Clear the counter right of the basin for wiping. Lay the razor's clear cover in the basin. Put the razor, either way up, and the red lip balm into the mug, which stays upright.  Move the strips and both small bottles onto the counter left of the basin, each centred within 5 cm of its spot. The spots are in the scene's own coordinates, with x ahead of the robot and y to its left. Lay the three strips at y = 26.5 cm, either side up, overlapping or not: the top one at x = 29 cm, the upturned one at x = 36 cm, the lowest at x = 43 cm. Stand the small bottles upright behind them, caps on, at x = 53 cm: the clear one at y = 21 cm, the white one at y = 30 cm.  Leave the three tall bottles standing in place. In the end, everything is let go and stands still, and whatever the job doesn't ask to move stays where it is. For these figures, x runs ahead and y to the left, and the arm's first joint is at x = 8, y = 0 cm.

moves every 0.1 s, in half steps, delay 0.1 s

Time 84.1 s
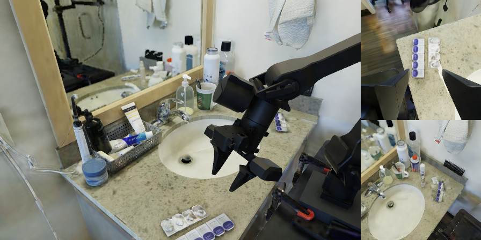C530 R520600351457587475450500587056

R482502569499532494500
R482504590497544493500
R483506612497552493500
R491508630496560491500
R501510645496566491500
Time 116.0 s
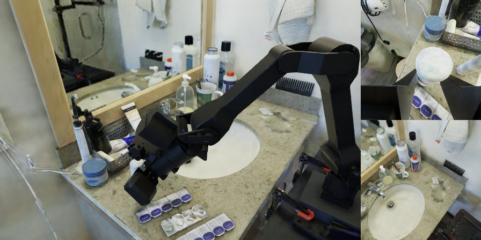C530 R469611364436573524535500594031

R470504506
R483504505
R485510504
R483518505
R483516505
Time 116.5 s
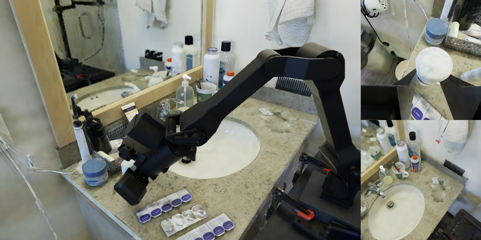C530 R463613365436573524535500594031

R486512502
R488510503
R490508502
R492504501
R496502500501500502514
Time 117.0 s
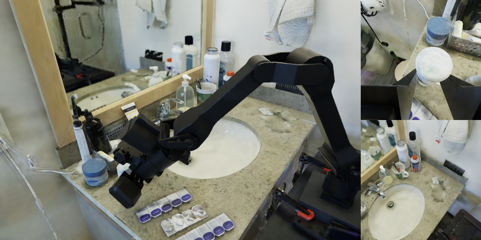C530 R461615366436573524535500594031

R497500499501498502513
R500500500500500500508
hold
hold
hold
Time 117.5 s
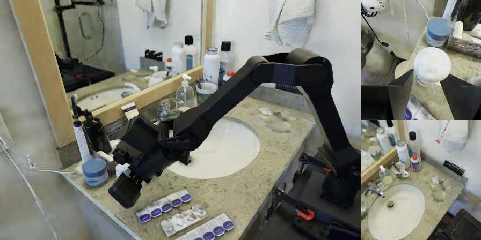C530 R460615366435572524535500594041

hold
R518488497
R539476490
R559460485500494500508
R571450483500488500508
R575446483500484500510
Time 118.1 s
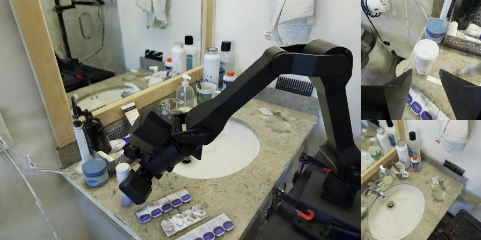C530 R471608364435572522532500595050

R577448487500484500506
R545466494500490500500
R514490498
hold
hold
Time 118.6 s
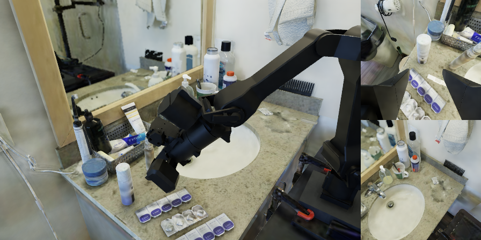C530 R480601362433572517525500597057

hold
R500502504
R501502517501502497500
R502504536501506497500
R504508559502508495500
R505510578504508494500
R512512593505510491500
R521514609502512490500
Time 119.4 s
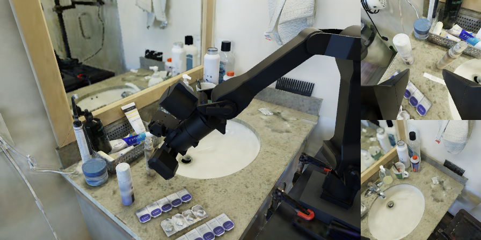C530 R481602375437575522530497595057

R529516623502514490500
R541516635502516488500
R554516640502518488500
R567516645502518488500
R581518648501518487500
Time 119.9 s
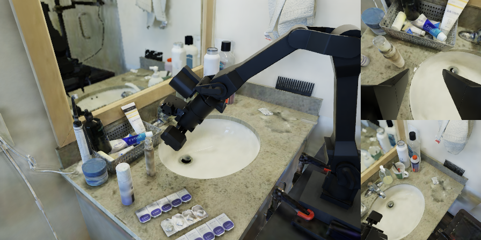C530 R494607412450580532545492589057

R600520651499520487500
R614520645495520489500
R629520638496522491500
R640520627494520492500
R653520617494522492500
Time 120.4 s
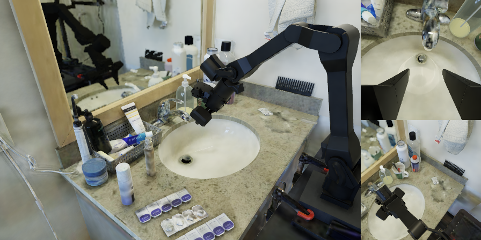C530 R520612444462585536558491581057

R662518602493522494500
R671516588494522496500
R677516572495520498500
R674514556495520498500
R672514541496520500500
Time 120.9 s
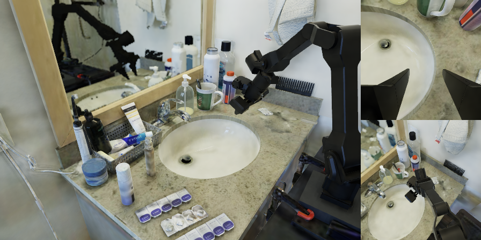C530 R566617467473589537573494568057

R668514526496518500500
R662510513496518502500
R652510500497518503500
R640508492499518503500
R629508486499516503500
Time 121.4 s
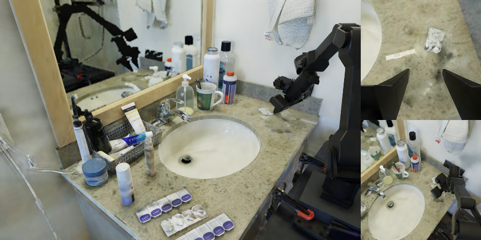C530 R602619469477589538583498556057

R612506482499514503500
R597504478502512504500
R580504479501510502500
R564504481501508502500
R546502485
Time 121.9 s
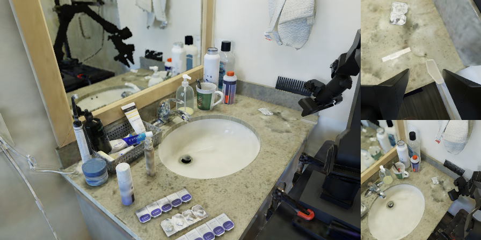C530 R627621464479589540588500547057

R525500492
R510498498
hold
hold
hold
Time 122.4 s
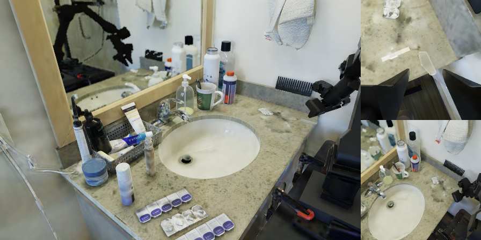C530 R632621463479589541589500546057

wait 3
R499510507500504500500
R498522512500506500500
R495528513501506502500
R497526512500506500500
R497526512500506500500
R496526515500506500500
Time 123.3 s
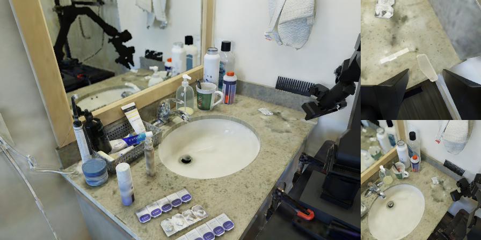C530 R631626466480589542591500542057

R497518508
R498512505
R498510505
R500506504500500500460
R498502501500500500460
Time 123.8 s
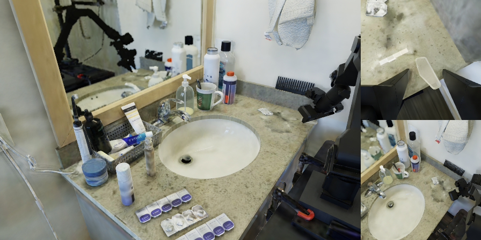C530 R630630468481589542592500540041

R500500500500500500471
R499502498500500500492
R500500500500500500493
R497502499500500500493
R500498500500500500493
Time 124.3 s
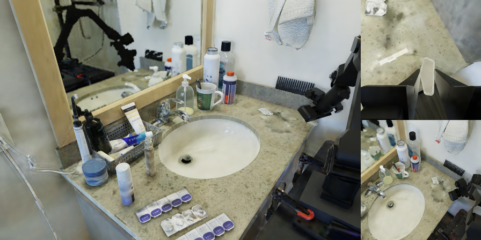C530 R630630468481589543592500540020

R493480488
R487460480
R470444461500508500490
R457438445500516500490
R445440439501518502504
R443446438501518502500
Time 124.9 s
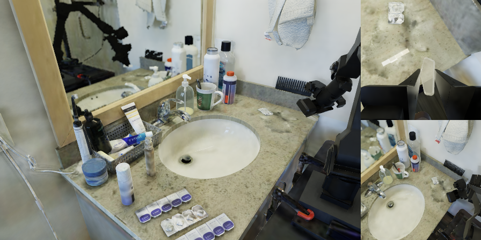C530 R622617458485589544595500532019

R442448436500518500500
R442448436500520500500
R442446436501520502490
R442446436501518502490
R442446436501518502504
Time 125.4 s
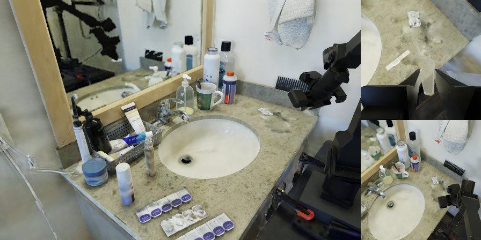C530 R608602442492588546599500516019

R444446435498520501500
R466466462500512500500
R488488488
hold
hold
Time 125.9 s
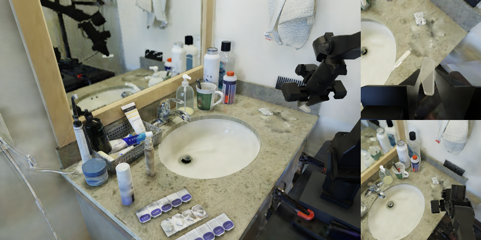C530 R600595434497588546600500508020

hold
R497502503498498501500
R485510515498494501500
R465518530498490501500
R446530543496484500500
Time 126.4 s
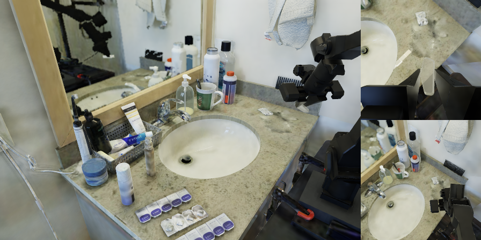C530 R597597437494589545599500512020

R431542552494480501500
R410556554491476499500
R391568551491474499500
R376580545493470499500
R365592530492470497500
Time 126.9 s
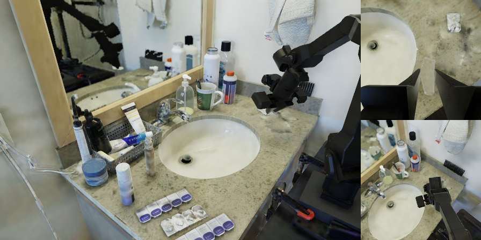C530 R577611448487592538595501530020

R357602516492468497500
R358608498491470495500
R363612480491470495500
R372610466494472496500
R388606457496474495500
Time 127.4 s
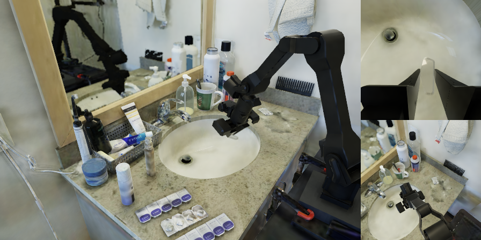C530 R540640446481595525582501557020

R408596453496478495500
R428580455496482495490
R449560463497486497504
R471536478499492498500
R488514492
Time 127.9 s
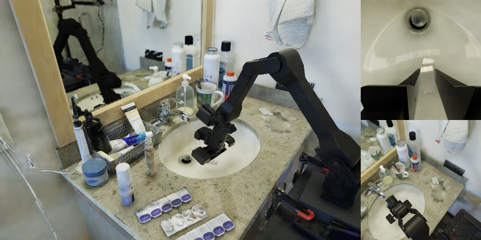C530 R524658436481596519574501568019

R496502500
hold
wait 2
R503500501500500500490
hold
R500500500500500500504
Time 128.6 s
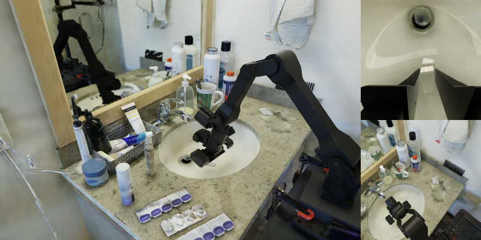C530 R524659436481596520573500568019

hold
R500512500
R498524501
R498524501
R498520501
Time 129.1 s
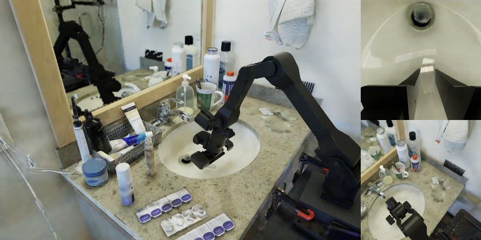C530 R524662436481596520573500568020

R498522501
R499516503500500500514
R498504501500500500513
R499498503500500500507
hold
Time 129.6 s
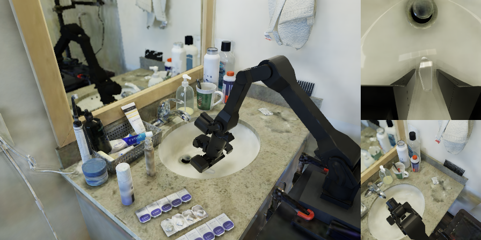C530 R524665436482596520573500568031

hold
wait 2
R501476497
R501452497
R511420491500500500514
R520402485500500500514
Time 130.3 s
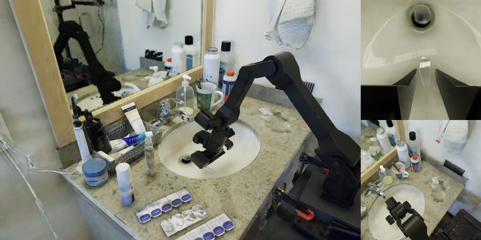C530 R524656435481596520573500568040

R524392481500500500519
R528394479500500500512
R529396477500500500519
R528396475499500498512
R529394477499500498519
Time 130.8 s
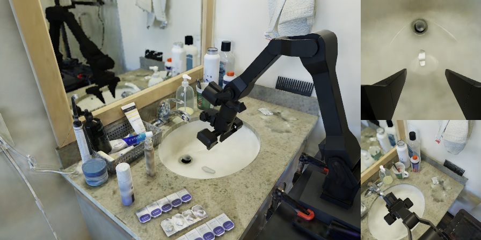C530 R530629431481596520573500568074

R529394477500500500512
R517438488500500500505
R506480498
hold
hold
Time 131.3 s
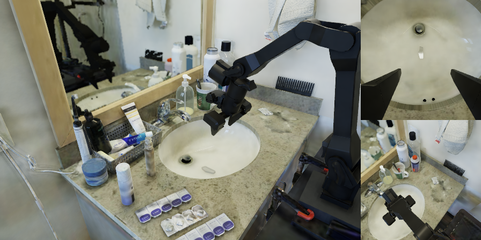C530 R533615429481596520573500568086

hold
hold
hold
hold
hold
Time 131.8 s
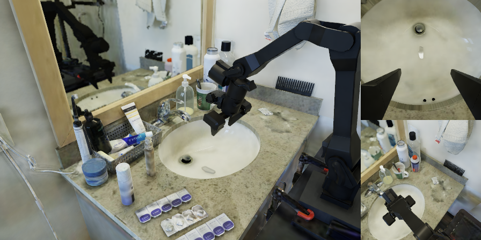C530 R533615428481596520573500568086

hold
hold
hold
hold
hold
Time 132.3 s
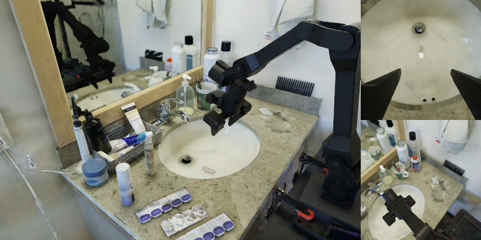C530 R533615428482596520573500568086

hold
hold
hold
hold
hold
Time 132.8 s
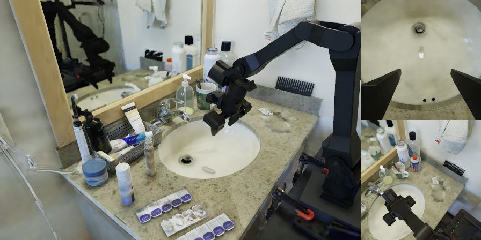C530 R533615428482596520573500568086

done
